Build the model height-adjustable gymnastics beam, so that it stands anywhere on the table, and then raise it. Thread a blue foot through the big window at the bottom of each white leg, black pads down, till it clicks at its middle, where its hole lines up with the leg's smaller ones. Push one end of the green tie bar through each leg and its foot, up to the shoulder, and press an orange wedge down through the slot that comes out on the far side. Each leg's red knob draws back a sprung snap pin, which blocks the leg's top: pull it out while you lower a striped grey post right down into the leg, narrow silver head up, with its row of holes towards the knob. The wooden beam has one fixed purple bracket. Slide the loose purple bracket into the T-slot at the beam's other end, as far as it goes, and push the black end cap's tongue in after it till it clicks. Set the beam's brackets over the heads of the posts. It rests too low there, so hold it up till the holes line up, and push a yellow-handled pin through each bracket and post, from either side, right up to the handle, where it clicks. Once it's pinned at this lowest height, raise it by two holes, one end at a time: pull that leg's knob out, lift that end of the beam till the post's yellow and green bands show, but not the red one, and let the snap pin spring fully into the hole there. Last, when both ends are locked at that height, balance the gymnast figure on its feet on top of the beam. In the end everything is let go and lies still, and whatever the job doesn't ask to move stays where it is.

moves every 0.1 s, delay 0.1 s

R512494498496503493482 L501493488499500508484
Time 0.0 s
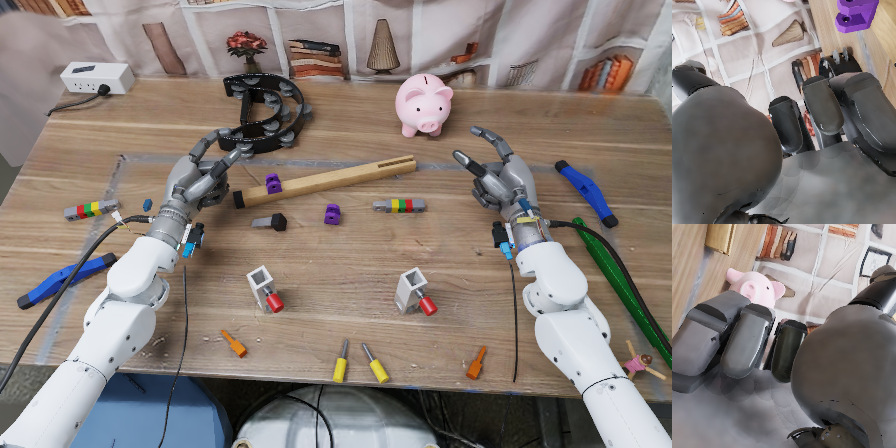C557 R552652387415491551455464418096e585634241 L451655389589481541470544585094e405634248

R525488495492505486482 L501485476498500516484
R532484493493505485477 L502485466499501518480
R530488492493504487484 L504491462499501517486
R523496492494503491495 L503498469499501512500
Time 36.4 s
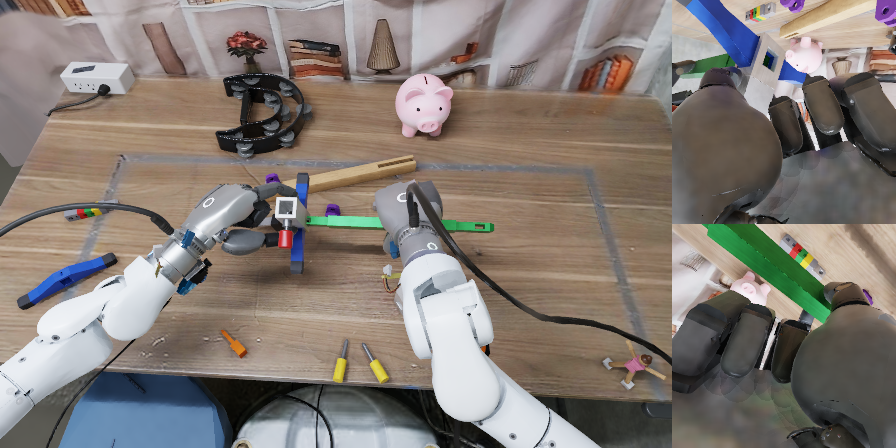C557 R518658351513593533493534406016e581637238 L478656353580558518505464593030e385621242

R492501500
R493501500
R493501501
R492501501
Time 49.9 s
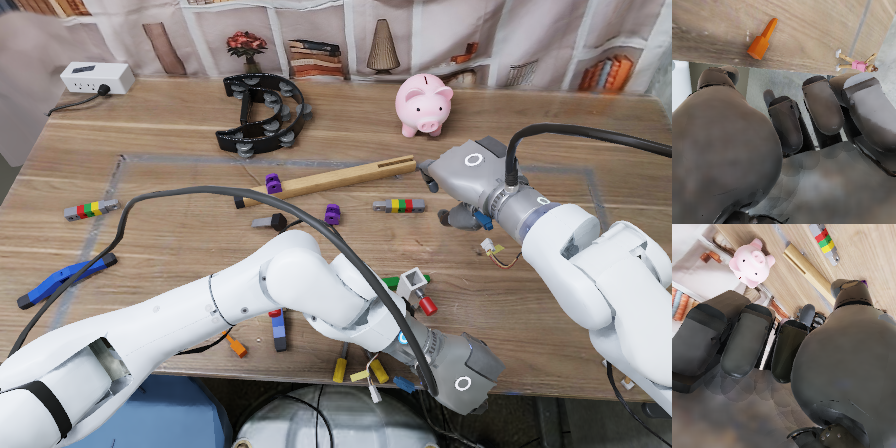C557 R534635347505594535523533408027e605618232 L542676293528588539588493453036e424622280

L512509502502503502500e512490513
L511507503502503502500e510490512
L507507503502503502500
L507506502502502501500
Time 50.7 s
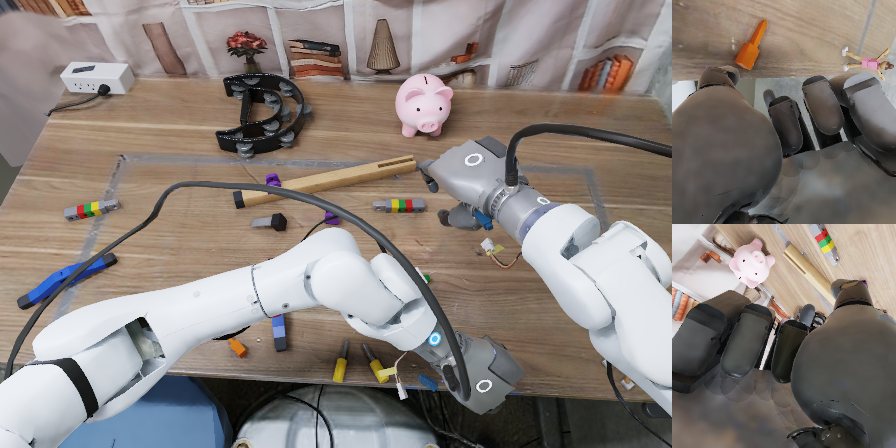C557 R534635347505594535523533408027e605618232 L549680295527587541585498448036e432619285

L503503502
L503502500
L501501500e500496504
Le499496504
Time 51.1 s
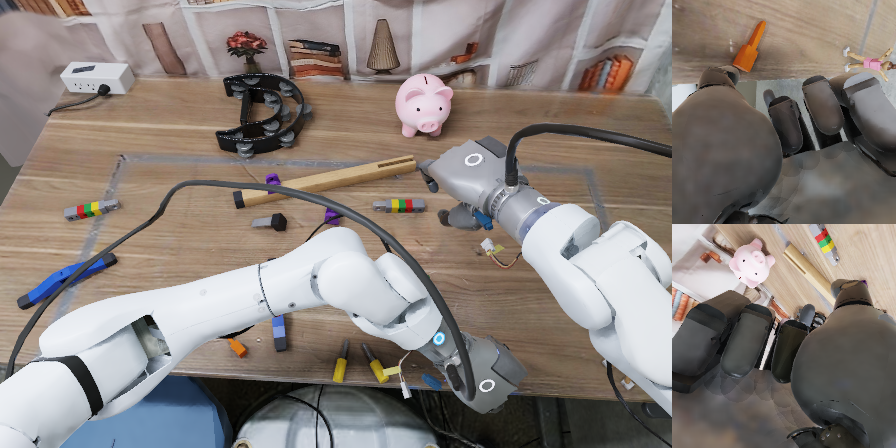C557 R534635347505594535523533408027e605618232 L550681295527587542585499447036e434618285

L499502502
L500502501
hold
hold
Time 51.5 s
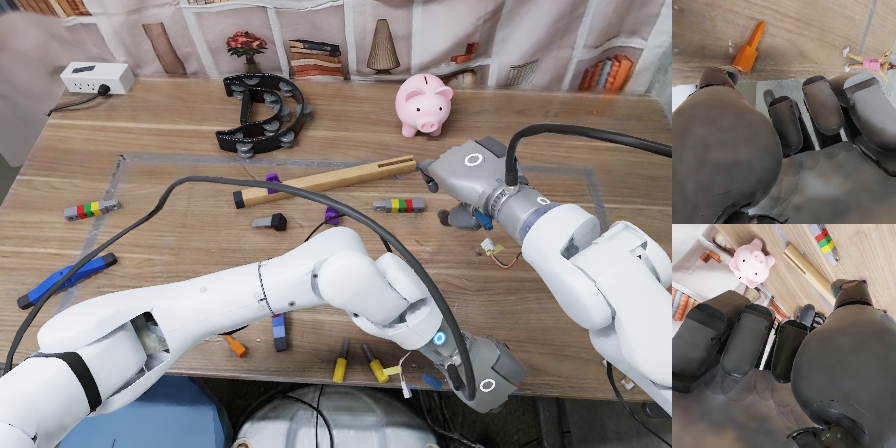C557 R534635347505594535523533408027e605618232 L550681296527587542585499447036e434617286

hold
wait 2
L504512505
L508525510500501500500
L505526509
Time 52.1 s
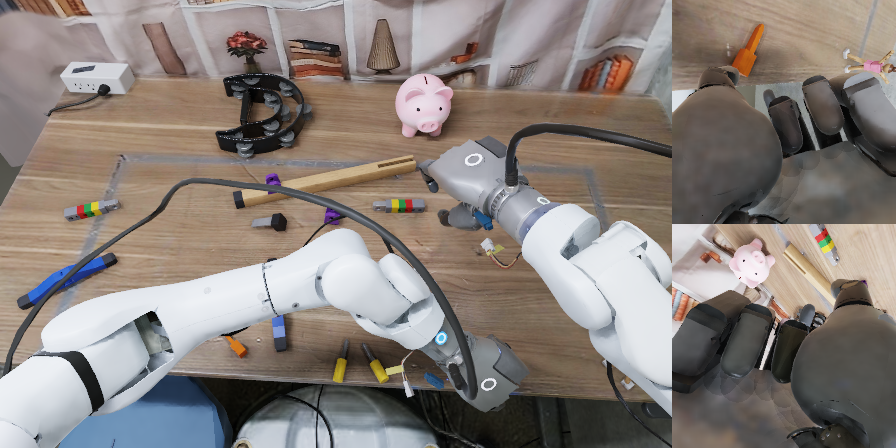C557 R534635347505594535523533408027e605618232 L552684297528586542585499447036e435617286

L503520507
L502512504
L501507502
L500503501499501500483
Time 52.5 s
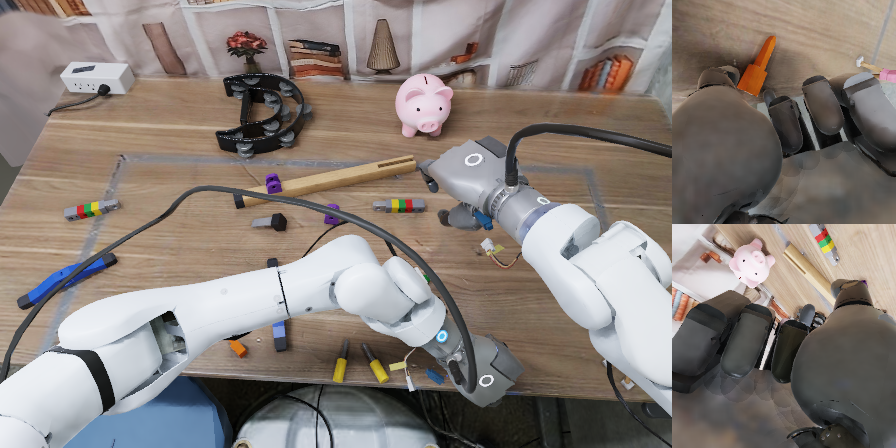C557 R534635347505594535523533408027e605618232 L553691299527587542584499446036e438617286

L500502500500501500483
L499501501500500500478
L500500500500500500484
L500500500500500500490
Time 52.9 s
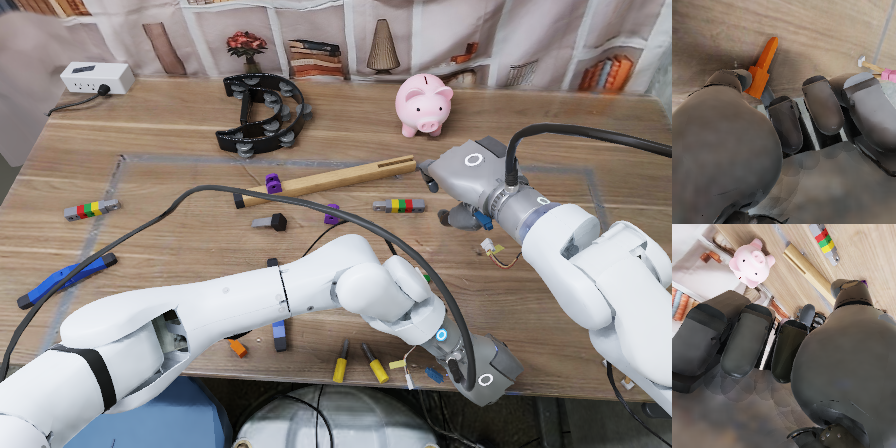C557 R534635347505594535523533408027e605618232 L553692300527587541584499446013e439617286

L500500500500500500490
L500500500500500500490
L500498500
L500496500
L500481500
L500467501
L502469504
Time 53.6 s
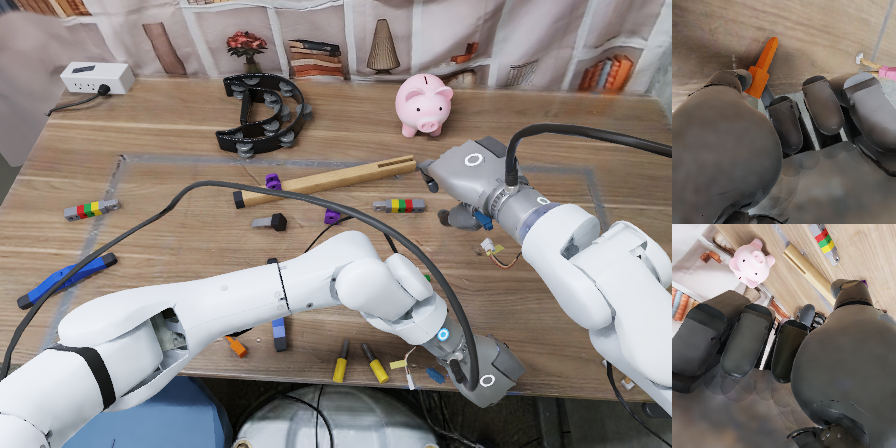C557 R534635347505594535523533408027e605618232 L553688299527587540584499446013e438616287

L501479504
L499491502
L500496501
hold
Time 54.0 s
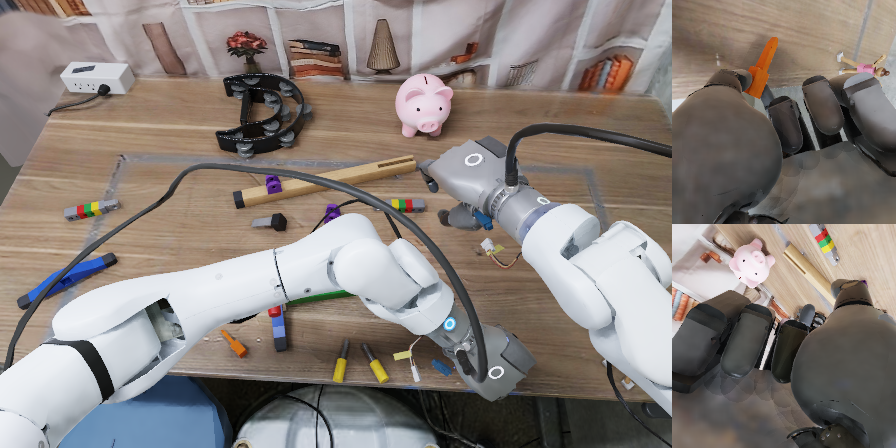C557 R534635347505594535523533408027e605618232 L553681299528587541584499446013e437615288

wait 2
L486494495498497499490
L473490490496495497490
L468489488495494496490
L479491491496496497490
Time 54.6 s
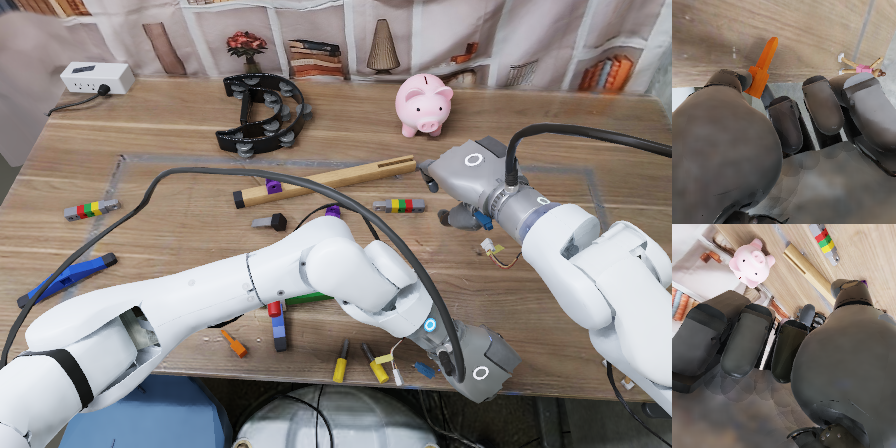C557 R534635347505594535523533408027e605618232 L546678297527588539587495450013e430617286

L479491493496495497490
L472489492494493496490
L466490492493491495490
L480493495496494496490
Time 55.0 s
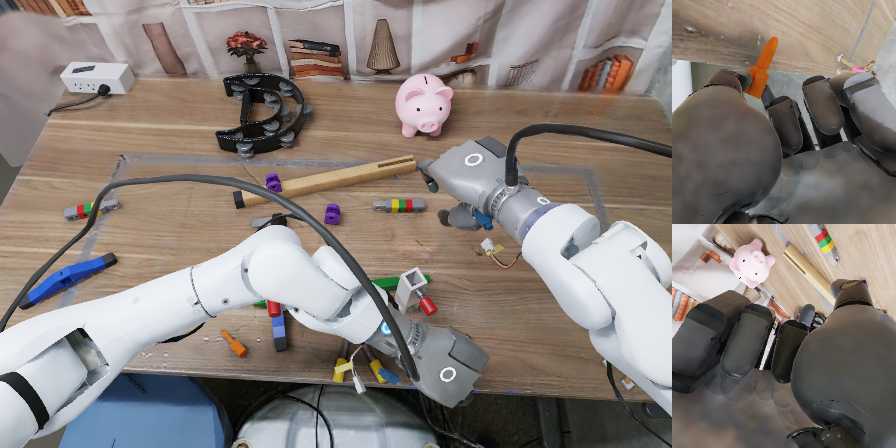C557 R534635347505594535523533408027e605618232 L535674294528590534590487458013e416619280

L479494496495494496490
L472490494493491494490
L470493497493490495490
L471492495492490494490e464491475
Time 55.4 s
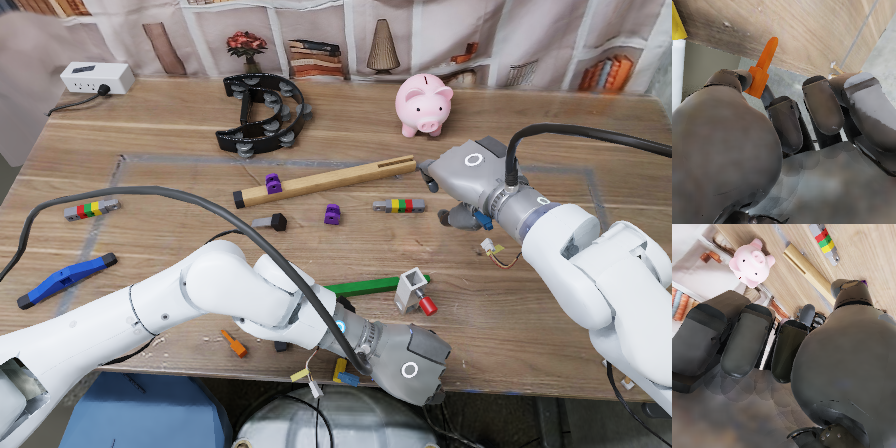C557 R534635347505594535523533408027e605618232 L524671293530591530593479470013e402619271

L468491497491489493490e462487471
L474496498494492496490
L475496498493491495490
L470492498490488492490
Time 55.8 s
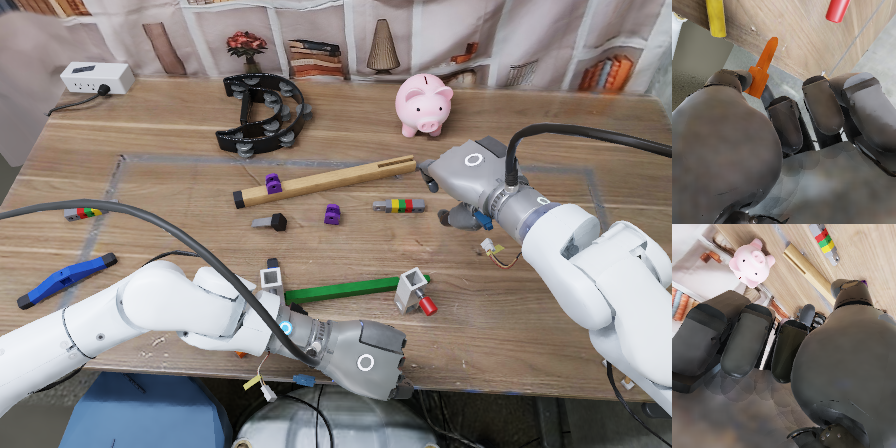C557 R534635347505594535523533408027e605618232 L513668292534591523594469486013e389615262

L476498500493491496490
L478498500493492496490
L473494500490488493490
L465497503489486493490
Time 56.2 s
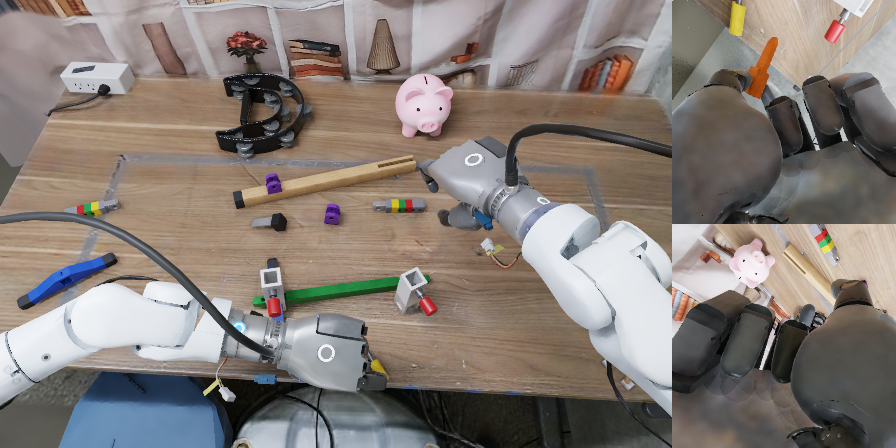C557 R534635347505594535523533408027e605618232 L503665292539591517592460504013e380608252

L466498502489486493490
L468498504489486493490
L468500504488486493490
L469500504488486493490
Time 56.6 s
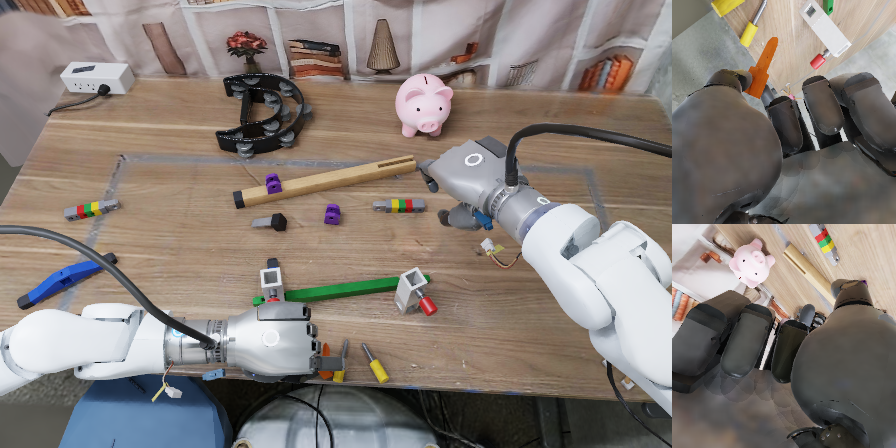C557 R534635347505594535523533408027e605618232 L490663294546588510583453529013e372598243

L470501505489486493490e493484483
L471502506489486493490e495487485
L471502507488486493490
L472502508488486493490
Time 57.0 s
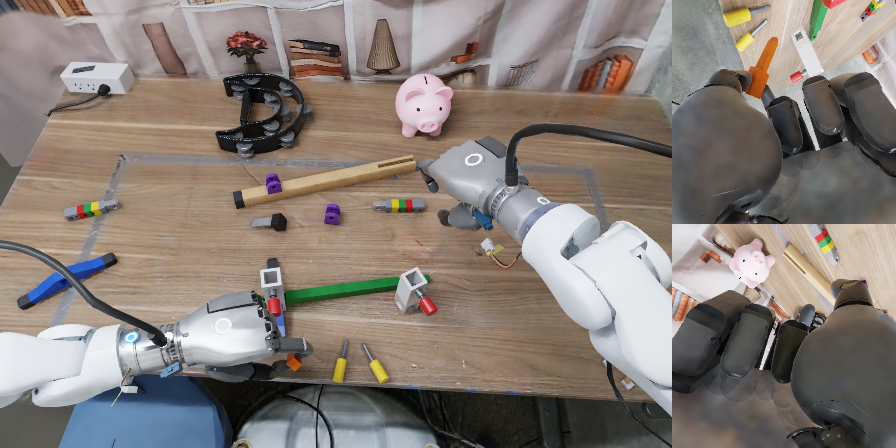C557 R534635347505594535523533408027e605618232 L479662297554584506569451553013e368590237

L474503508489487493490
L475504508489487493490
L476503509488486493490
L478503510488486493490
